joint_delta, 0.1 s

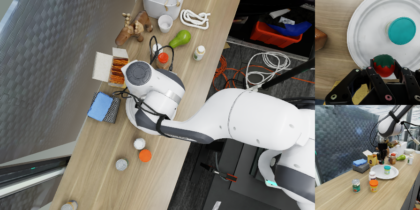R joints -4 24 -1 -111 1 137 -14, 625 -55 72, 2 1 -100, -13 99 0, 42. Camera 502 80 1040, 6 -12 -99, -93 -38 -1

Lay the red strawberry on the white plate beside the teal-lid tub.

R523527492524500488576459
